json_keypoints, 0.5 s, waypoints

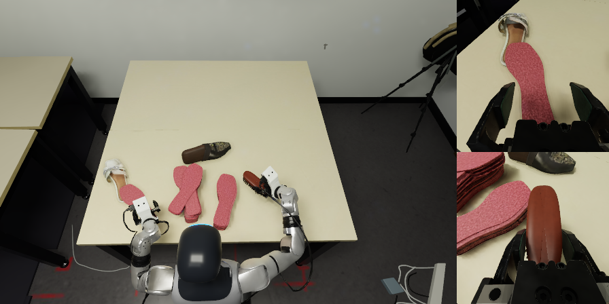R 375 -202 127, 60 56 -57, 69 -73 0, 43. L 304 274 86, 79 39 -48, 43 -90 -3, 72. Camera -108 -47 1121, 55 -3 -84, -3 -100 2
{"right": {"points": [303.6, -270.1, 195.6, 353.5, -179.6, 127.1, 396.5, -225.3, 126.8]}, "left": {"points": [210.1, 227.0, 143.9, 324.0, 232.6, 84.8, 284.8, 315.3, 88.0]}}

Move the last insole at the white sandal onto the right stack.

{"right": {"points": [303.2, -270.4, 194.9, 359.2, -186.7, 125.9, 389.7, -219.3, 125.5]}, "left": {"points": [208.6, 219.6, 93.8, 321.2, 246.1, 37.8, 267.5, 321.1, 41.3]}}
